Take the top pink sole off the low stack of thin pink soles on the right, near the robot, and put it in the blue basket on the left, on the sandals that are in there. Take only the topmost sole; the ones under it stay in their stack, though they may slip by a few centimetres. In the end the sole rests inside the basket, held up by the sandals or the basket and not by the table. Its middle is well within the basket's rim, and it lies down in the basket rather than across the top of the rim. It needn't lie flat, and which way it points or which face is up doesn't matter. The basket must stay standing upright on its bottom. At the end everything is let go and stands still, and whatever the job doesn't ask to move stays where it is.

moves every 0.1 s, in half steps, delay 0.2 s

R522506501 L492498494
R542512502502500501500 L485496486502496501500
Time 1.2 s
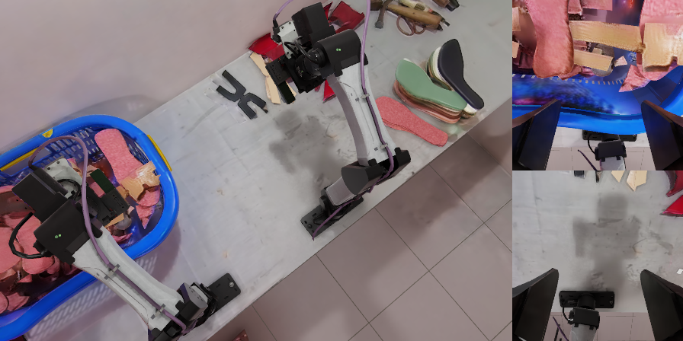C572 R526699368473589536581501559087 L414698288472588538579499561087

R579522503506496502500 L473490476502494504500
R603520501512492507500 L464486468502492504500
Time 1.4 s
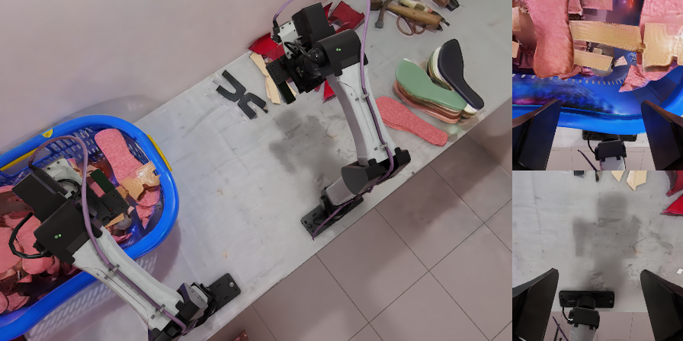C572 R528701368474590535582501558087 L413698287472588537579499562087

R623518501520486510500 L458482460505490506500
R629520506524480511500 L453476456507488508500
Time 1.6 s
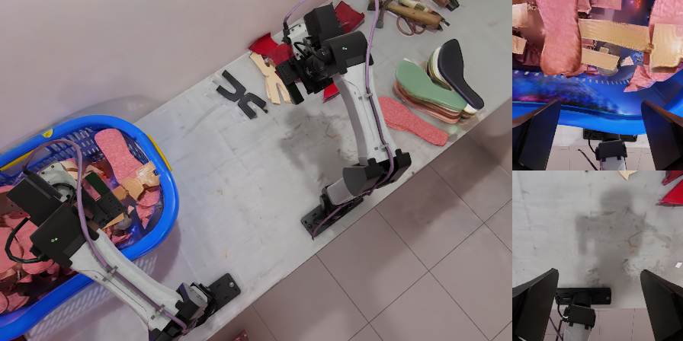C572 R538704369476590535584501554087 L410698284469588536576500565087

R631528510525474510500 L454476455508486509500
R627532515528468509500 L456474456510486510500
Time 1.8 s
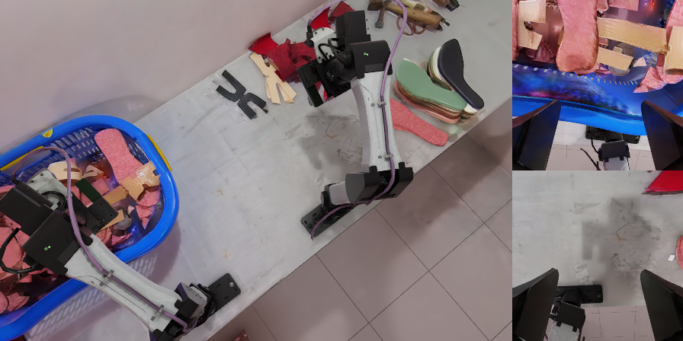C572 R551707368475589539586501552087 L406697279466588534572501569087

R626534517531464509500 L457476457510486513500
R624534520533462510500 L459472458512484514500
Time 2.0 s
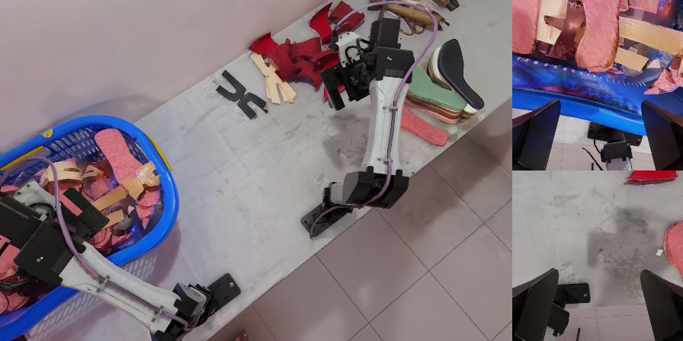C572 R564710368474587542586501552087 L403696275463587532567501574087

R624542525533462510500 L461472459512484517500
R624546525531464512500 L465470458512484517500
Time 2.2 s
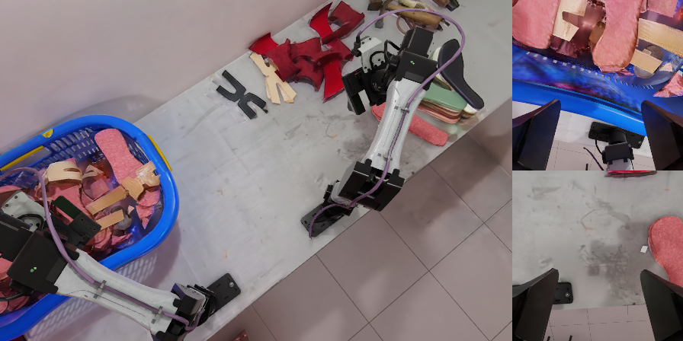C572 R577713368472584546584498554087 L399696270460586531562501578087

R624544522534466511500 L467470454511484519500
R626538524535468510500 L471472452511484519500
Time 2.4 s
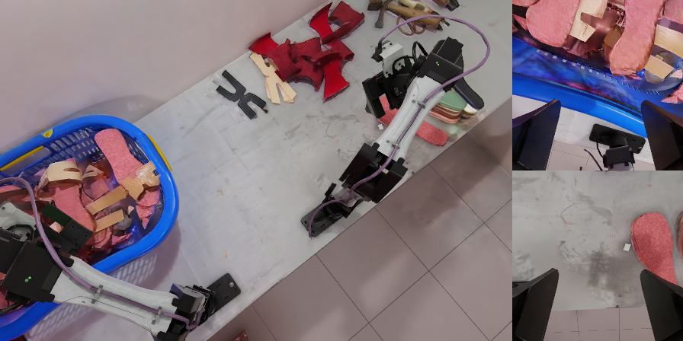C572 R590718370468581548582498557087 L396695266455585529557501582087

R627532525537472508500 L473476449511484519500
R621534520533474510500 L473478446512484517500
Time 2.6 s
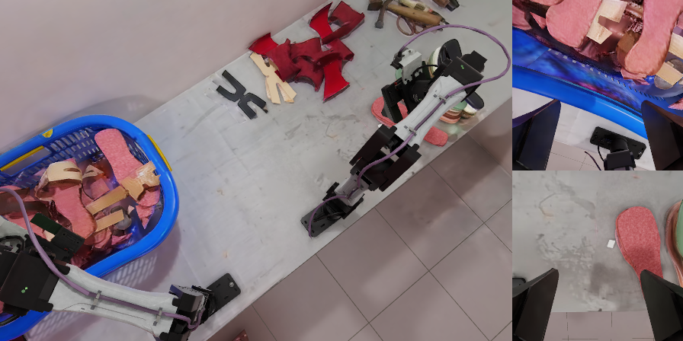C572 R603724371465578552579496561087 L393694261451583527551502586087

R605552515527476514500 L473478444512486517500
R591568510523480516500 L474478442509486517500
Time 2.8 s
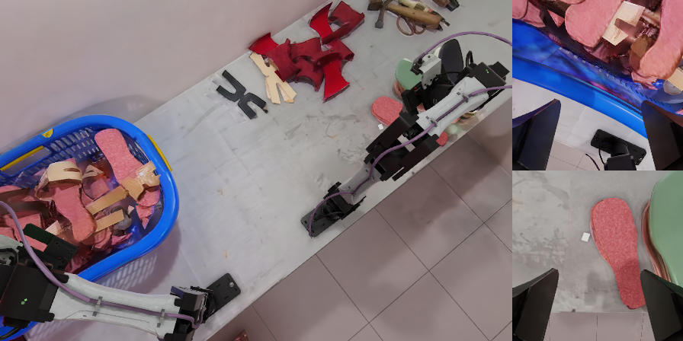C572 R617728373463575555577491564087 L391693256447581525545501590087

R551582506519484517500 L481480450508492516500
R522586504516488515500 L485480458508496516500
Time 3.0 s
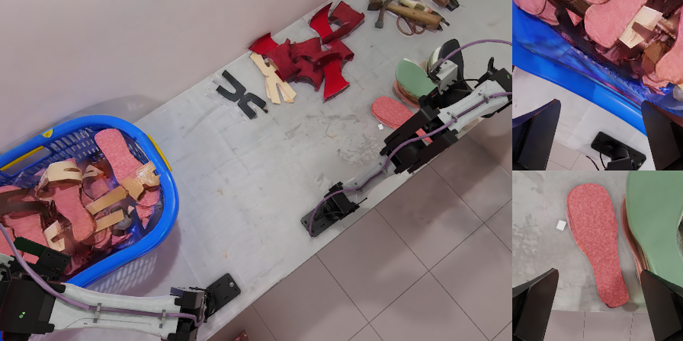C572 R628735374460572557574488566087 L388693250444579523538501592087

R498572506513492513500 L489480469506500515500
R493566510513494510500 L491482475505502514500
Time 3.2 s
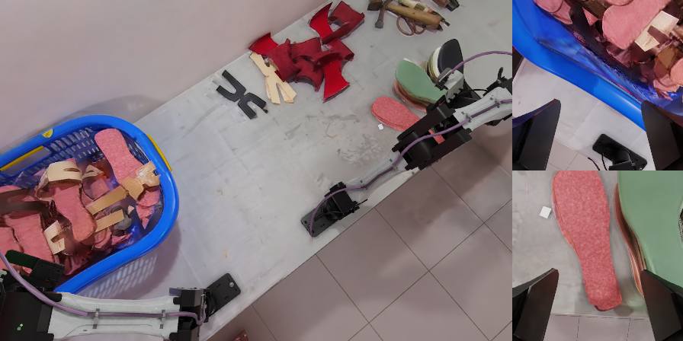C572 R632743373457570557572489568087 L387693245441578521534500594087

R494552508510498510500 L494482488503504512500
R494542508510500510500 L498484493504506511500
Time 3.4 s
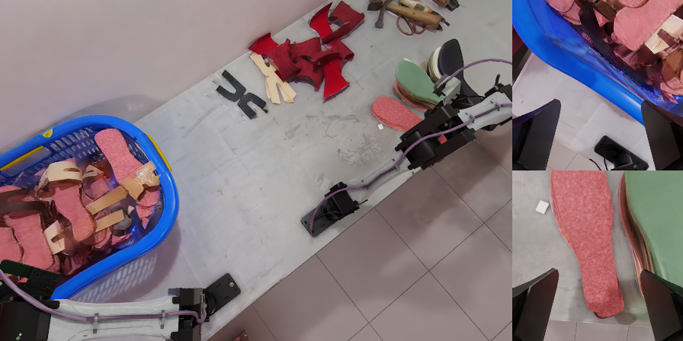C572 R632748373456569557571488570087 L386693242440577520532500595087

R492524507507500510500 L499484502503506510500
R489512504507500510500 L502486504503506510500
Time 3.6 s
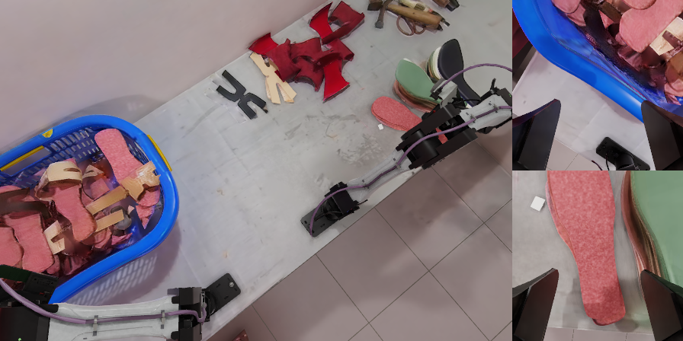C572 R633752374456569557570487570087 L385692241439577520531500595087

R488506503506502512500 L502486507501506508500
R484506501506502515500 L502486507501508508500
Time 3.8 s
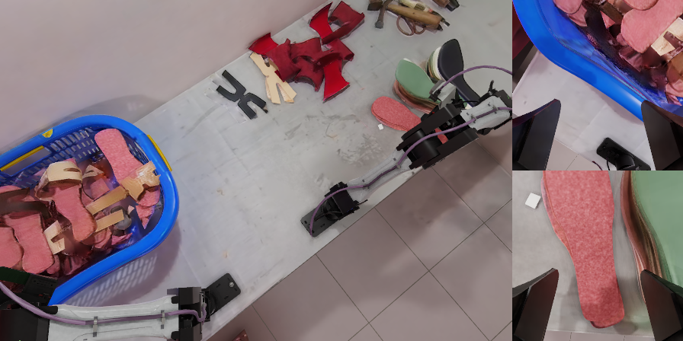C572 R633753374456569558570486570087 L385692240439577520531500595087

R482506501505502516500 L502484507501506508500
R480506500505502516500 L502484507503506510500
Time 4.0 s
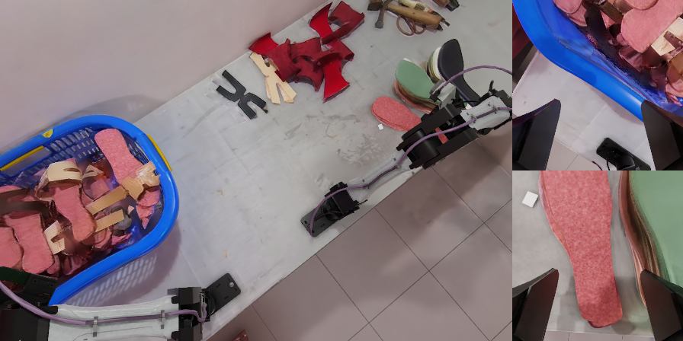C572 R634753374457569558570485570087 L385693240439577520531500595087

R480506500503502515500 L502484507504506508500
R480506500503502515500 L502484507504506508500
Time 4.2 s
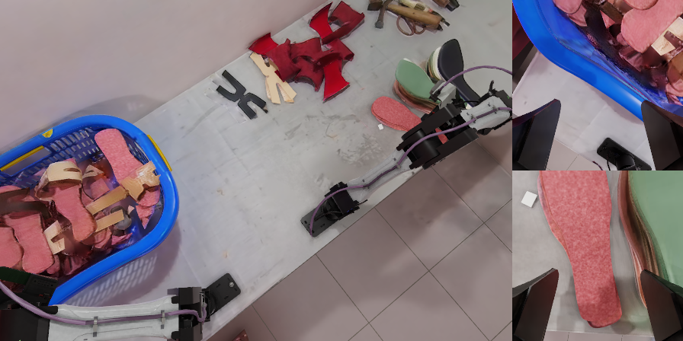C572 R634753374457569558570485570087 L385693240439576521532500595087

R483504499503502515500 L501484506501506508500
R480504500503502515500 L501484506501506508500
R480504500503502515500 L501484506501506508500
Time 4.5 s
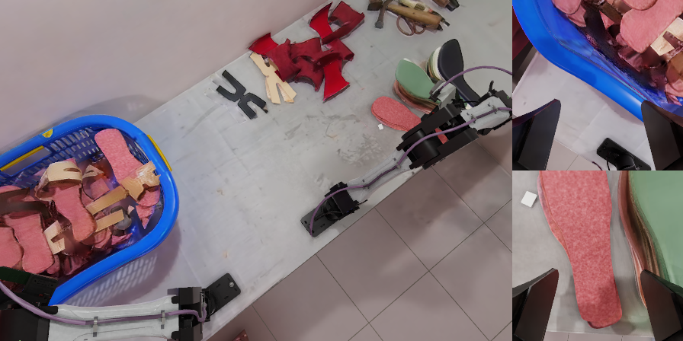C572 R634753374457569558570485570087 L385693240439576521532499595087

R480504500503502515500 L501484506501506508500
R480504500503502515500 L501484506501506508500
R480504500503502515500 L501484506501506508500
R483502499503500515500 L501484506502504507500
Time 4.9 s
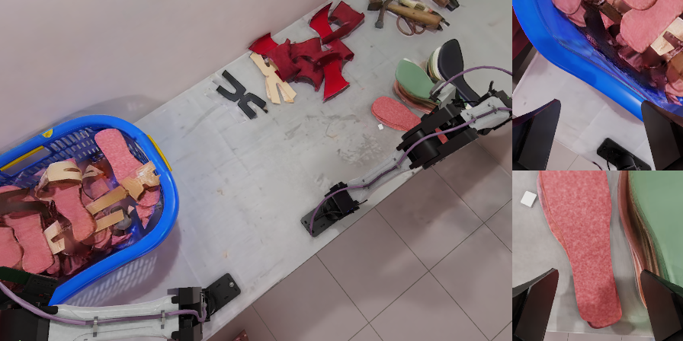C572 R633753374456569558570485570087 L385693240439576521532500595087

R487502497503500512500 L502486504502502507500
R486500495500500510500 L502490501
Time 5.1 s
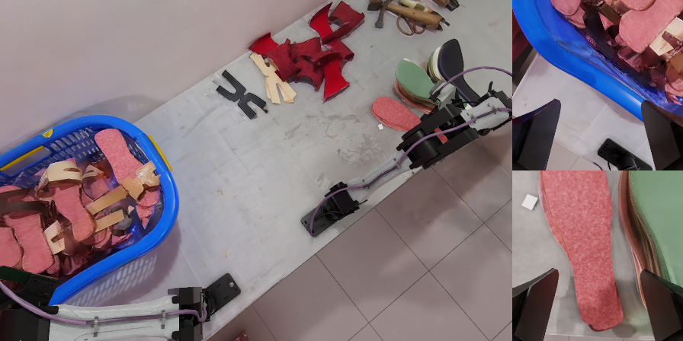C572 R633754375455566560571485569087 L386692241438575522534500594087

R488496496498500509500 L500492500
R486494495498500509500 L500496500
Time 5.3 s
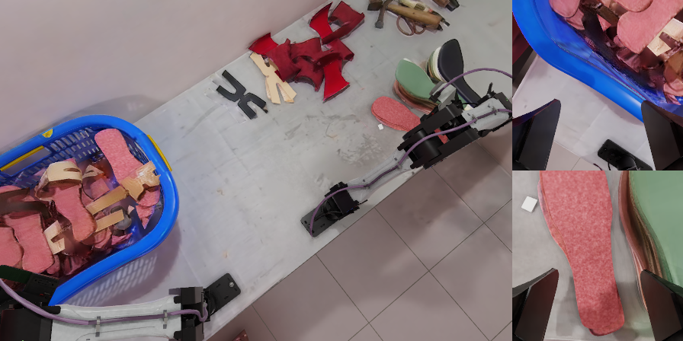C572 R633754375455566560571486569087 L386691241438575523534500594087

R486494495497500508500
R486494495497500508500
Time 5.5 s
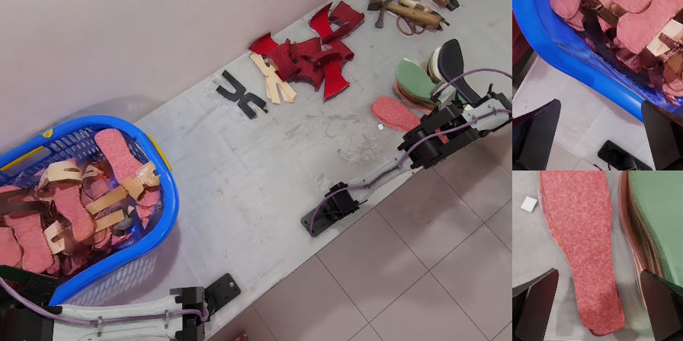C572 R633754375455566560571486569087 L386691241437574523534500594087

R486494495497500508500
R486494495497500508500
R486494495497500508500
R486494495497500508500
R488496496498500506500
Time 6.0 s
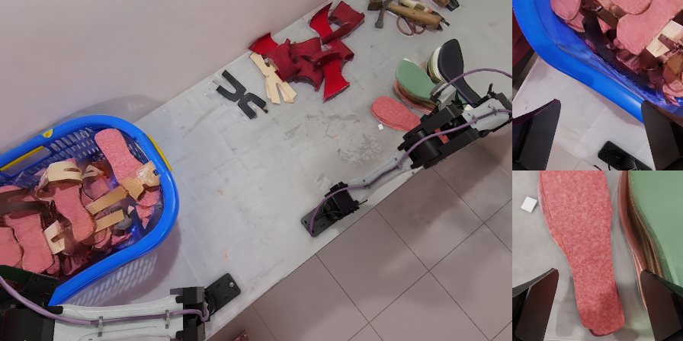C572 R633754375454566560571486569087 L386690241437574523534500594087

R492496497
R496496499
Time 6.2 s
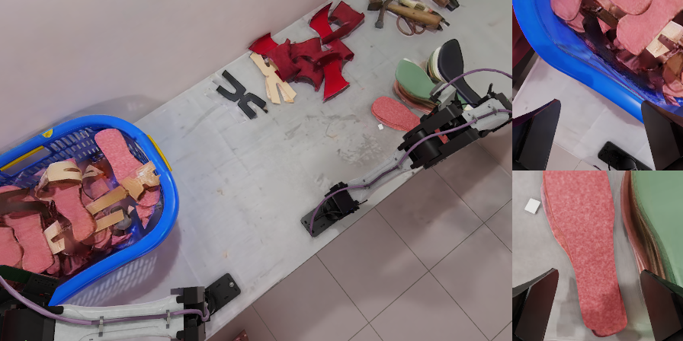C572 R632754374453565560571488569087 L386690241437574523534500594087

R497496500
hold
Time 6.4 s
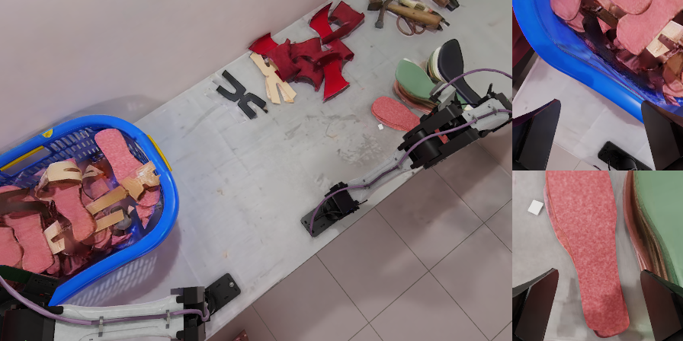C572 R631754374453565559571488569087 L386691241437574523534500594087

hold
R502502497
R505506494
R506508492
R509512489498500499500
R509516489
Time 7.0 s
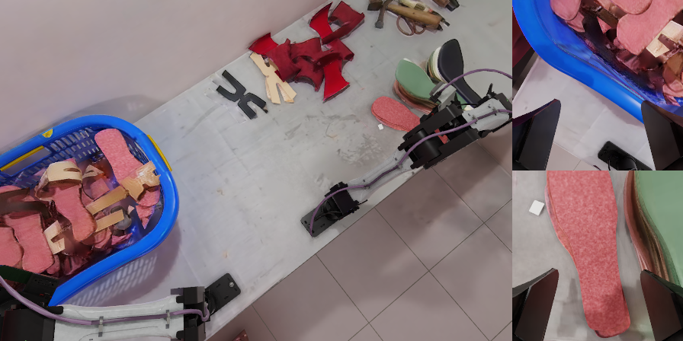C572 R632754374453565560571488569087 L386691241437574523534500594087

R507518490497500498500
R506522492
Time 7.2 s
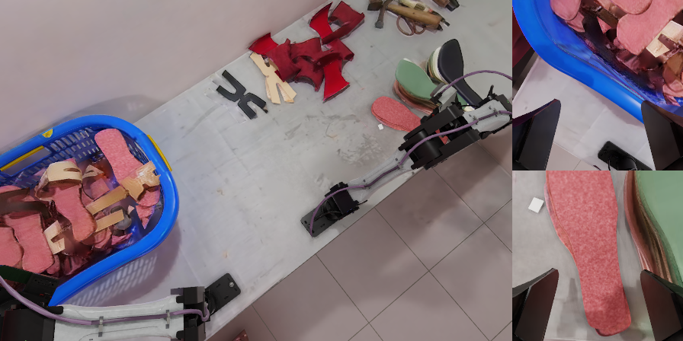C572 R632755373453565560572489569087 L386691241437574523534500594087

R506526495496502495500
R508528496496502495500
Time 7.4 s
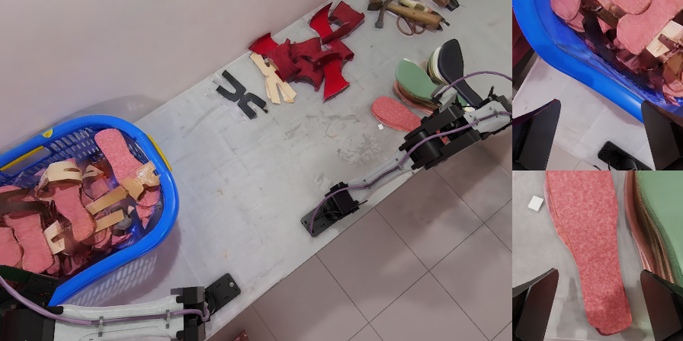C572 R632755373453565560572489569087 L386691241437574523534500594087

R513528500496502492500
R520526503496502489500
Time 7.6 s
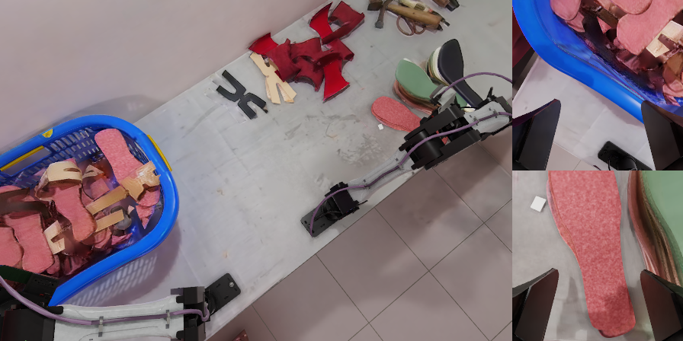C572 R631757372452565559572491569087 L386691241437574523534500594087

R518528503496502489500
R516530502495502491500
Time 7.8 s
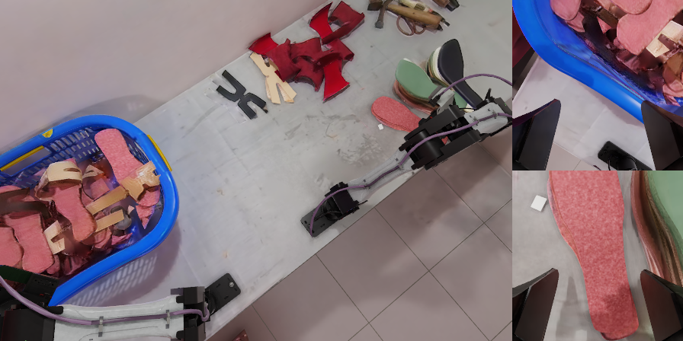C572 R631757373453565560572490568087 L386691241437574523534500594087

R516534502495502491500
R518532503495500491500
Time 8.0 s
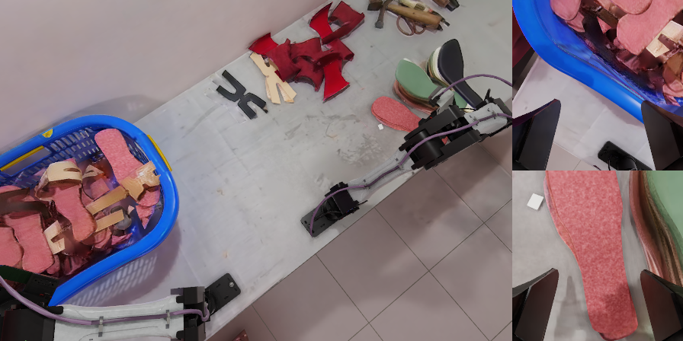C572 R632758373453565560573490568087 L386691241437574523534500594087

R516536502495500491500
R516536499496500492500
